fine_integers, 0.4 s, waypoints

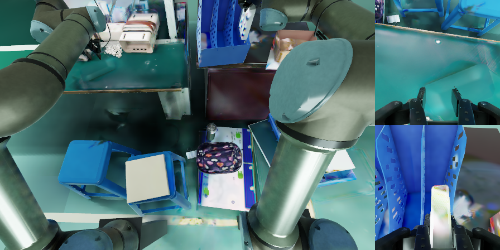R 860 -265 261, 62 -1 -78, -3 -100 -1, 27. L 788 464 138, 11 0 -99, -6 100 0, 41. Camera 90 3 753, 43 4 -90, -4 -100 -6
85991,-26504,26097,-29647,431,-10310,2708,78799,46431,13837,-921,30274,14,4140

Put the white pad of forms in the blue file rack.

87650,-25978,18450,-29680,450,-10294,0,78810,46447,13842,-910,30269,18,4205
